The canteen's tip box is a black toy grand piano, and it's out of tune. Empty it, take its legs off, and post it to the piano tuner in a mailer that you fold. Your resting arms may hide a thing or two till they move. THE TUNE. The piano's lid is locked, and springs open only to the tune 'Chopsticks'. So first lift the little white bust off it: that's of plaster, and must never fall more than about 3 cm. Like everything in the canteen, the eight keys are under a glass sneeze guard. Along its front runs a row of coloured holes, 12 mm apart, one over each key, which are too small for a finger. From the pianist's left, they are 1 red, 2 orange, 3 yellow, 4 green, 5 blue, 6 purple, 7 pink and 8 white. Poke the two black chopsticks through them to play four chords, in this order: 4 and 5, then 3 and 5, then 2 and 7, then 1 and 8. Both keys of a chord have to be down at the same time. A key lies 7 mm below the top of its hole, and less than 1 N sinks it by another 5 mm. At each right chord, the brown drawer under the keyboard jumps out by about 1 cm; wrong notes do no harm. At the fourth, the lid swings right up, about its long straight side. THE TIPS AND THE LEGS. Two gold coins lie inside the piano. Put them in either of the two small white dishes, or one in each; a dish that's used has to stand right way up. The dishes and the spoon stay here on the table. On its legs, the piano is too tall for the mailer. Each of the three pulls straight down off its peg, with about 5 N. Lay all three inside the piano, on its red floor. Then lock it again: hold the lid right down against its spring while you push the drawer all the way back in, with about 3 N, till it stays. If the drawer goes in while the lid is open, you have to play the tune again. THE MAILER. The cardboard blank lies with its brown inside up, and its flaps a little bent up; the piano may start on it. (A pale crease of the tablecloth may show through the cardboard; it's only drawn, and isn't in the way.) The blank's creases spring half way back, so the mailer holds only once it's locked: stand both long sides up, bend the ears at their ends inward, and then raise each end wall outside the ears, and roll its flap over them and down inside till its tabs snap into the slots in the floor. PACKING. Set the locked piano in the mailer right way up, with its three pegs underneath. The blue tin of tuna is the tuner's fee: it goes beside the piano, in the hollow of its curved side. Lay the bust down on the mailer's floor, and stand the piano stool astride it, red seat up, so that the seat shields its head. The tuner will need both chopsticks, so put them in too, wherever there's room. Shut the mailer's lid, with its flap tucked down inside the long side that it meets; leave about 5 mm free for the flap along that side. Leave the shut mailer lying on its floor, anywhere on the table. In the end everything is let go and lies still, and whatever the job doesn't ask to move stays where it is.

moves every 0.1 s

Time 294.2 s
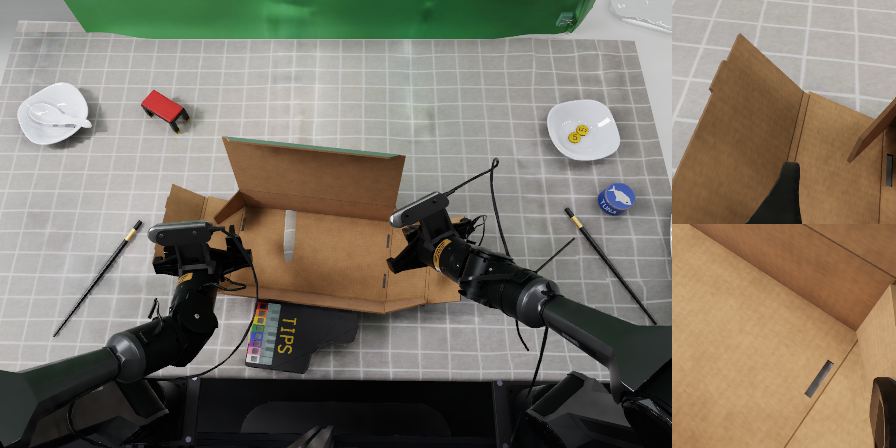C570 R527700320468578554587501550002 L445694318492561579600501509064

R500502496501497497498
R500502497501497497498
R501502497500497497498
R501502497500497498498
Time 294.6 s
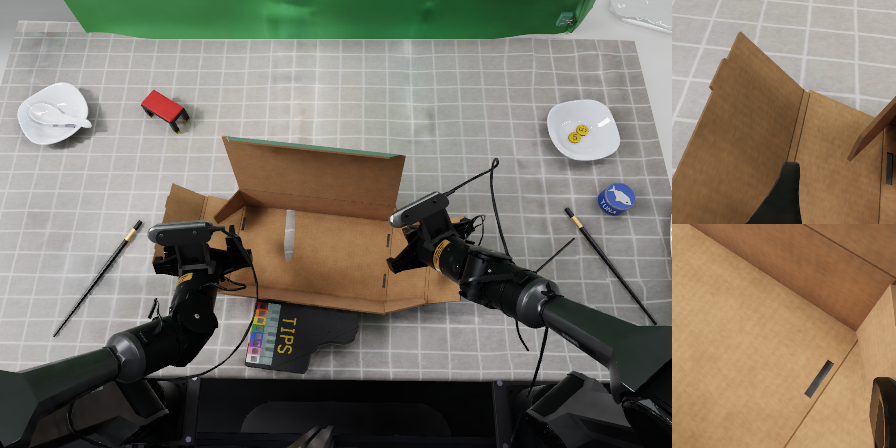C570 R527700321468578554587501550002 L445694318492561579600501509064

R501502497500497497498
R500502497500497497498
R500502497501497497498
R500501497501497497498
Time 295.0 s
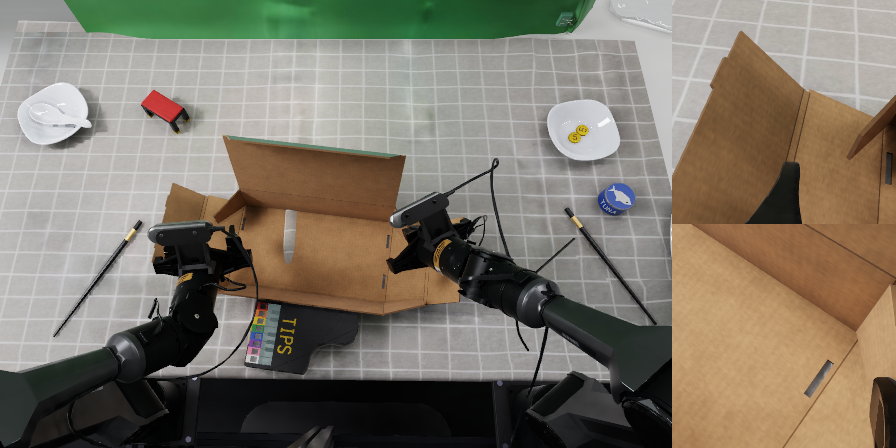C570 R527700320468578554587502550002 L445694318492561579600501509064

R500501497501497497498
R501502497501497497498
R501502497500497497498
R501502497500497497498
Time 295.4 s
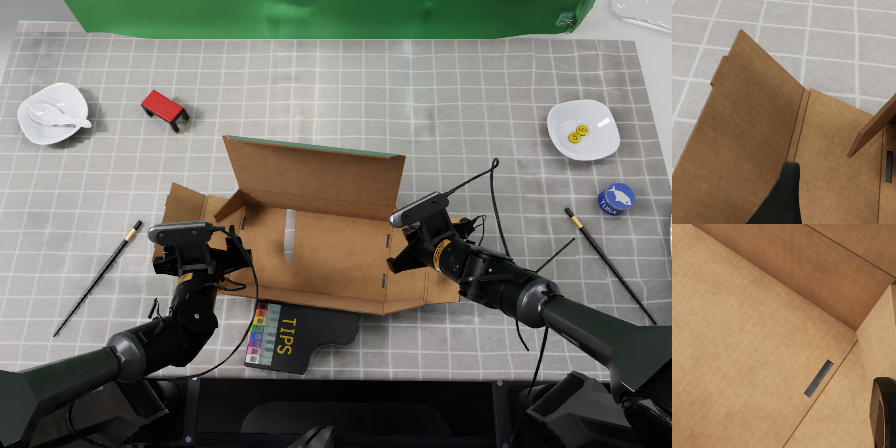C570 R527700320468578554587501550002 L445694318492561579600501509064

R501502497501497497498
R500502497501497497498
R500502497501497497498
R501502497500497497498
